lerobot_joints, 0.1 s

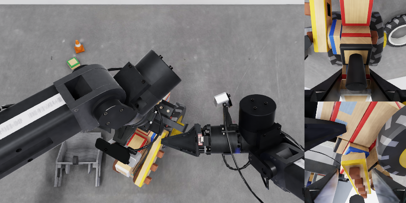R joints 26 74 33 17 -60 47, 214 -33 190, 4 98 -20, 37 -20 -91, 45. L joints -54 95 95 -62 -13 158, 270 0 230, 44 -24 -86, 49 87 0, 31. Camera -3 2 716, 51 0 -86, 1 -100 1
{"right_j1.pos": 26.0, "right_j2.pos": 73.9, "right_j3.pos": 32.8, "right_j4.pos": 16.7, "right_j5.pos": -59.9, "right_j6.pos": 46.6, "right_grip.pos": 52, "left_j1.pos": -54.0, "left_j2.pos": 94.9, "left_j3.pos": 95.4, "left_j4.pos": -61.9, "left_j5.pos": -13.2, "left_j6.pos": 158.4, "left_grip.pos": 36}

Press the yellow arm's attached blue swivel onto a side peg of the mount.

{"right_j1.pos": 20.8, "right_j2.pos": 70.7, "right_j3.pos": 33.0, "right_j4.pos": 7.8, "right_j5.pos": -65.0, "right_j6.pos": 41.2, "right_grip.pos": 52, "left_j1.pos": -53.8, "left_j2.pos": 95.1, "left_j3.pos": 95.9, "left_j4.pos": -62.2, "left_j5.pos": -13.6, "left_j6.pos": 158.2, "left_grip.pos": 0}
